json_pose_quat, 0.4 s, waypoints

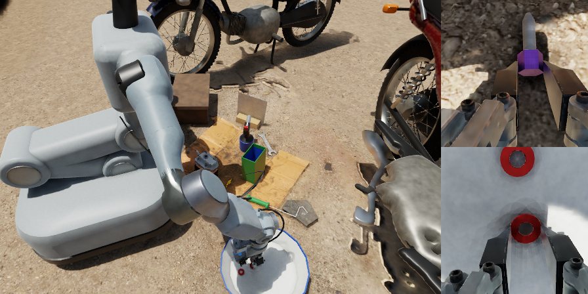R 243 -532 43, 2 -3 -100, 0 100 -3, 24. L 129 304 11, 59 -16 -79, -26 -96 1, 19. Camera -20 -871 1109, 24 66 -71, 94 -35 0
{"right": {"position": [0.243, -0.532, 0.043], "rotation": [0.010, 0.001, 1.000, -0.013], "gripper": 0.024}, "left": {"position": [0.129, 0.304, 0.011], "rotation": [0.045, 0.938, -0.125, 0.320], "gripper": 0.019}}

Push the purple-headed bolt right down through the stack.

{"right": {"position": [0.245, -0.516, 0.097], "rotation": [0.009, 0.000, 1.000, -0.015], "gripper": 0.000}, "left": {"position": [0.129, 0.303, 0.011], "rotation": [0.044, 0.938, -0.124, 0.320], "gripper": 0.000}}
